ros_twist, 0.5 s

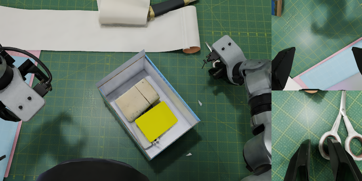R 380 -232 12, 40 31 -86, 60 -80 0, 22. L 237 197 152, -18 -19 -96, -76 65 1, 81. Camera 110 -22 695, 28 1 -96, 3 -100 0

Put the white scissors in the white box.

right_twist: {linear: {x: 0.011, y: 0.007, z: 0.013}, angular: {x: 0.03, y: -0.04, z: 0.01}}
right_gripper: {position: 0.022}
left_twist: {linear: {x: 0.000, y: 0.000, z: 0.000}, angular: {x: 0.00, y: 0.00, z: 0.00}}
left_gripper: {position: 0.082}
